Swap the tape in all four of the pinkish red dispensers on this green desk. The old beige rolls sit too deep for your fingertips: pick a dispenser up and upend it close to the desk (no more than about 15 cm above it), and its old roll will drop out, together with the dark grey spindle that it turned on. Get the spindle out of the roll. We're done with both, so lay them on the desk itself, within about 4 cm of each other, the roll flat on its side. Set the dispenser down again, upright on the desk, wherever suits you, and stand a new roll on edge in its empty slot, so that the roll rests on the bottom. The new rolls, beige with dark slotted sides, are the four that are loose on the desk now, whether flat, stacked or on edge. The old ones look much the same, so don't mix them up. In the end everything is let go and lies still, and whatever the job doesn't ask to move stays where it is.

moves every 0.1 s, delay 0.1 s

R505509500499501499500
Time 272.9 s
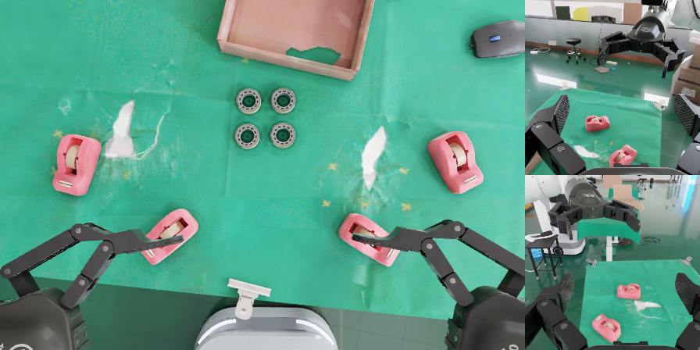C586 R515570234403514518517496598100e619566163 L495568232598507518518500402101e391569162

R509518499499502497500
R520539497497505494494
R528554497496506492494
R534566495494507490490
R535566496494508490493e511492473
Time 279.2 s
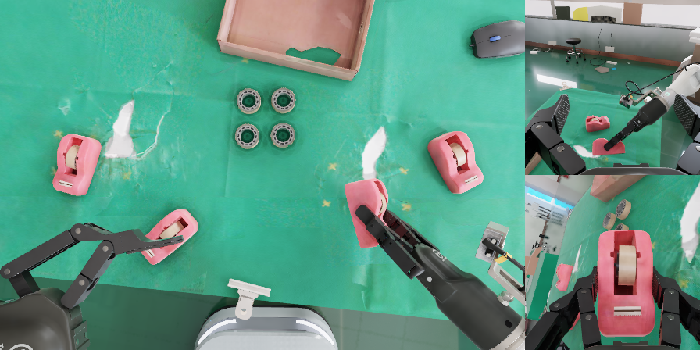C586 R545656249435533569551586506052e606586136 L495568232598507518518500402101e391569162

R491498513478519538490
R491500509475516539490
R493500507474514540490
R496503504473512538490
R497504503473511537490
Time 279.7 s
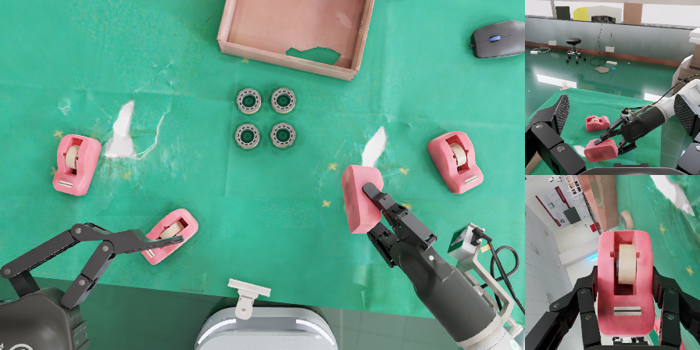C586 R542658253440523576479587456052e599592138 L495568232598507518518500402101e391569162

R498503502481507526490
R498502501489504516490
R497499501495502507490
R497499501
R498499499
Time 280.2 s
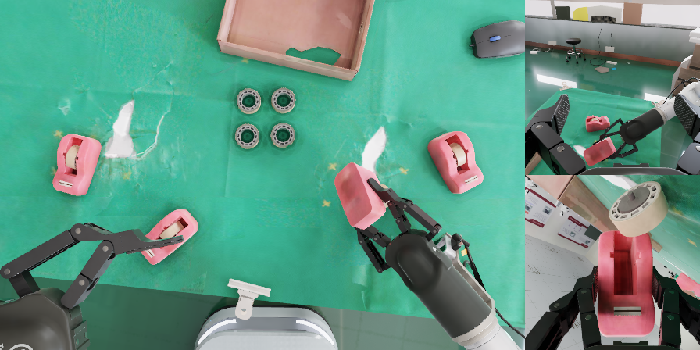C586 R540659253440522577448561441052e599592141 L495568232598507518518500402101e391569162

hold
R498493498504498495490
R496486498509496489490
R496479493517492477490
R496476489523489468490
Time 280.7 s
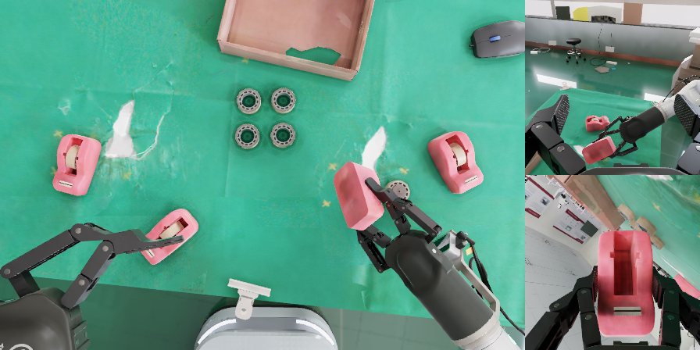C586 R539654253439522576459573446052e601590138 L495568232598507518518500402101e391569162

R499490482523484464490
R503509478521480463490
R506516477521478463490
R505512480522476465490
R503512480524475467490
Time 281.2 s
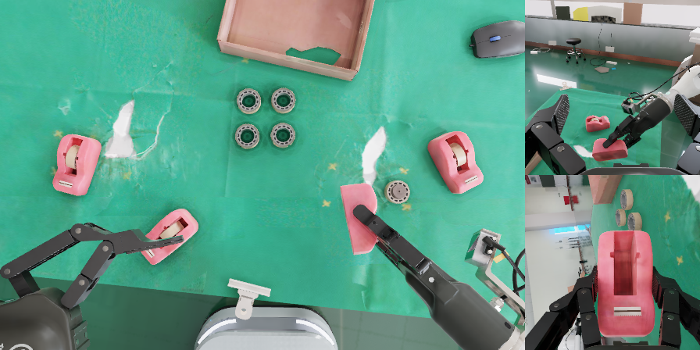C586 R541653245432532566527594481052e609584134 L495568232598507518518500402101e391569162

R503512480525473468490
R503514480524473470490
R504512481525472471490
R504513480526470474490
R504513479526469475490
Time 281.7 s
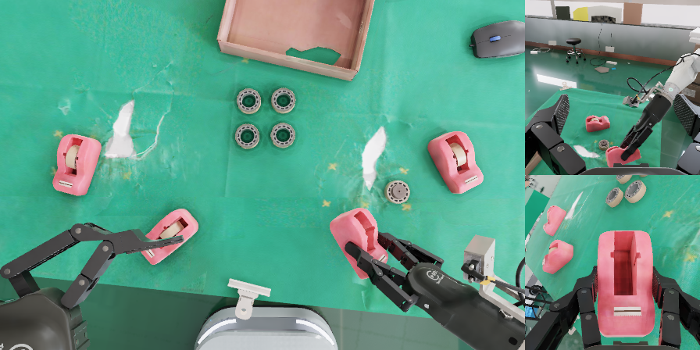C586 R542658236425545549566560545052e613580140 L495568232598507518518500402101e391569162

R503512481526469478490
R503512480527468479490
R502514484523472483490
R500513487518477488490
R499515493510487494490
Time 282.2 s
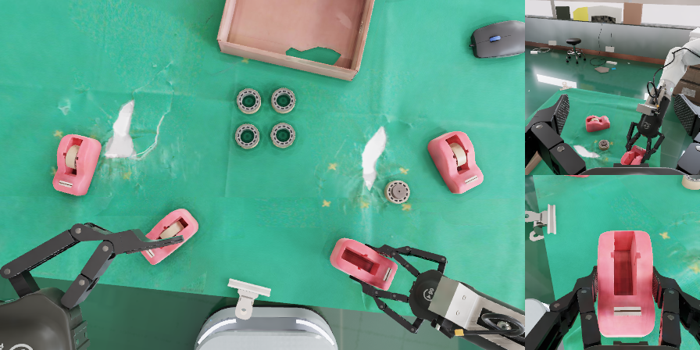C586 R543664226423556531540505591052e613579150 L495568232598507518518500402101e391569162

R498516498503496498490
R497513499
R496508499
R497504500
R498502500e496502506
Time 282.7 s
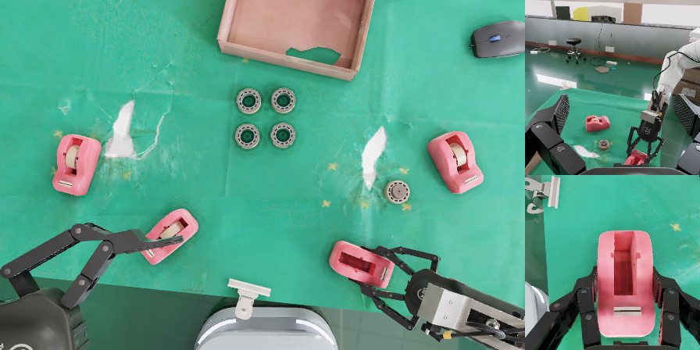C586 R543670225423557529534499594052e610581155 L495568232598507518518500402101e391569162

hold
hold
hold
hold
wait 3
R500500499500500500523
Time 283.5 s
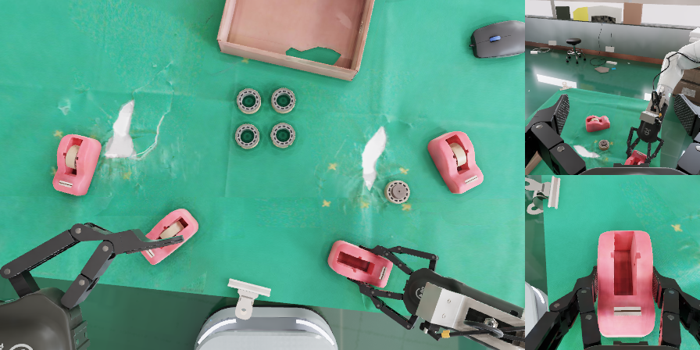C586 R542670225423557528534499594052e610581155 L495568232598507518518500402101e391569162

R500500500500500500523
R502495499500500500521
R503489498500500500508
R509474499
R515462499
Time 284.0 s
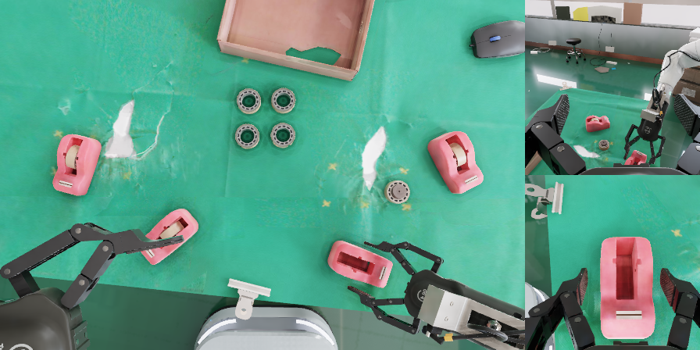C586 R542666225422556528533499594075e612579153 L495568232598507518518500402101e391569162

R532472522499509497494
R546489543497517494494
R550497553497520493491
R548498553498519493494
R536499540499514495500
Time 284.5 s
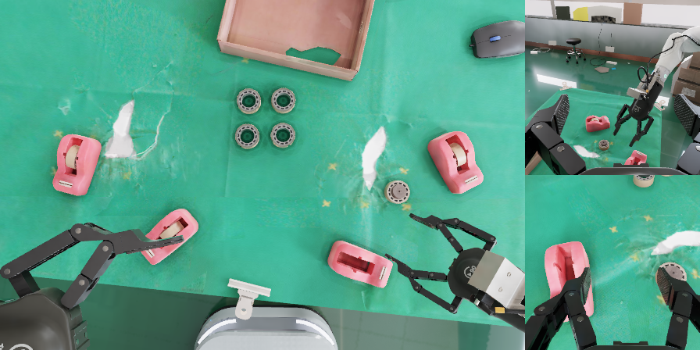C586 R559657241434562542554501584068e619572149 L495568232598507518518500402101e391569162

R524498526500509497500
R511499511500504499500
R504499504
hold
hold
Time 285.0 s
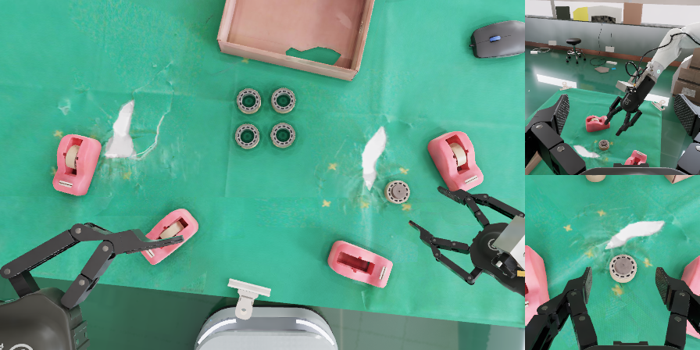C586 R568657250441565548563499578066e620570150 L495568232598507518518500402101e391569162

hold
R498505502
R495510504
R489521509500500500492
R485528513500500500492
R487519509500500500494
R488514508
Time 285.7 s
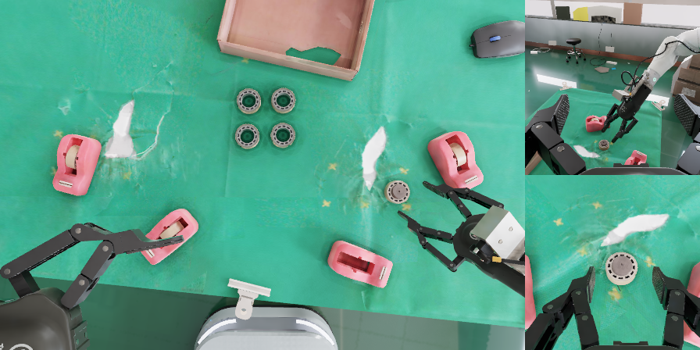C586 R565665253442565548563499578060e615575154 L495568232598507518518500402101e391569162

R491516509
R490515506
R491508505
R496504503500500501471
R498501501500500501471
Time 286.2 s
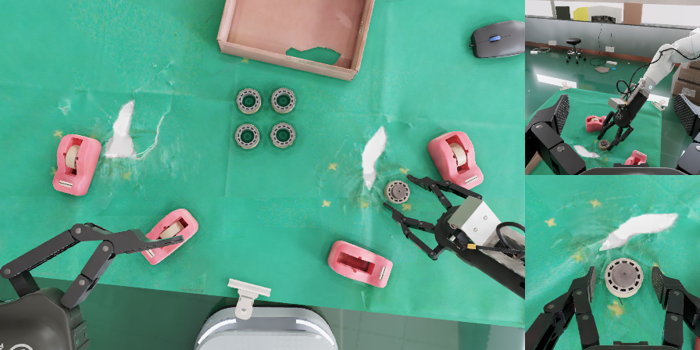C586 R561671256442565549563499578055e611579158 L495568232598507518518500402101e391569162

R498499501500500500480
R499499501500500500491
R500500499500500500491
R501501499500500500491
R500497500
